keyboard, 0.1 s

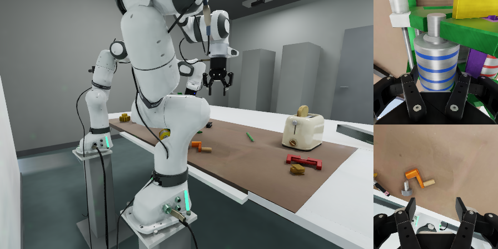R 143 54 905, 0 100 0, 90 0 -43, 67. L -14 197 1278, -29 95 10, -75 -17 -64, 62. Camera 327, 0 22 98, 100 0 0

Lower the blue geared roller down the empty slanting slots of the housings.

R> x1 L> s1 z7
